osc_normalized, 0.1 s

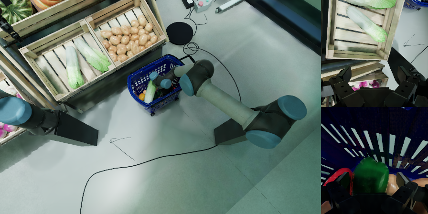R 367 -127 101, -25 -49 -83, -77 62 -13, 85. L 324 610 900, -3 3 -100, -67 -74 0, 85. Camera -221 -29 1475, 33 -1 -94, -1 -100 0

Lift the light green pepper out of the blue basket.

[-0.002, 0.002, -0.010, 0.000, 0.000, 0.000, -1.00, 0.000, 0.000, 0.000, 0.000, 0.000, 0.000, -1.00]
